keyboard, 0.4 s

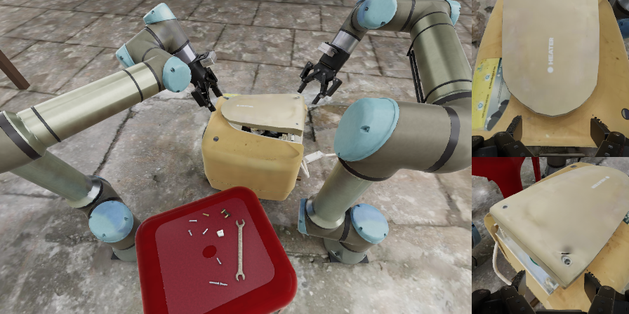R 249 504 660, -48 82 -32, -55 0 84, 70. L -73 518 645, 46 88 -10, -20 0 -98, 80. Camera 888, -1 79 61, 100 1 0

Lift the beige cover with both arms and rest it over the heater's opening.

R> d24 r55 w1 x1 L> a23 r54 s1
